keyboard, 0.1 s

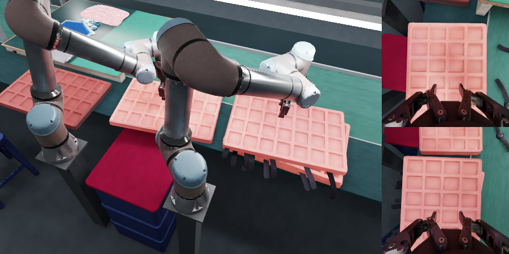R 393 873 834, 1 100 2, 26 -2 97, 65. L -114 929 993, -1 100 0, 22 1 98, 65. Camera 1028, 0 76 65, 100 0 0

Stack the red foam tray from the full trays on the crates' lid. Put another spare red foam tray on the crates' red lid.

R> d1 s1 L> x1
